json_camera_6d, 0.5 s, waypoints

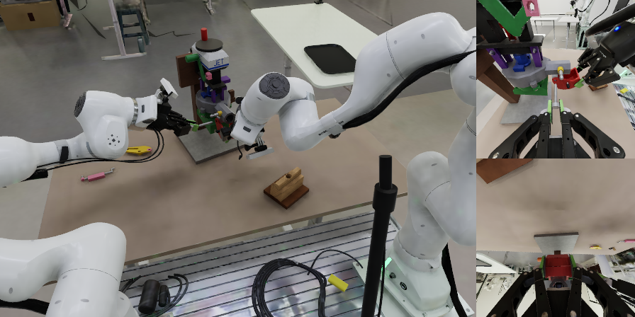R -12 -70 1098, -28 29 92, -88 30 -37, 55. L -142 -103 1089, 75 11 65, 49 58 -66, 19. Camera 834, 0 -75 -66
{"right": {"position": [-0.012, -0.070, 1.098], "rotation": [0.383, 0.909, -0.167, -0.880, 0.303, -0.366], "gripper": 0.055}, "left": {"position": [-0.142, -0.103, 1.089], "rotation": [0.444, -0.810, -0.382, 0.485, 0.576, -0.657], "gripper": 0.019}}

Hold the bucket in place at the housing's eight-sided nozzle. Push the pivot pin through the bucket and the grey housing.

{"right": {"position": [-0.012, -0.070, 1.100], "rotation": [0.382, 0.909, -0.167, -0.880, 0.302, -0.367], "gripper": 0.015}, "left": {"position": [-0.137, -0.104, 1.091], "rotation": [0.439, -0.816, -0.376, 0.504, 0.570, -0.649], "gripper": 0.000}}
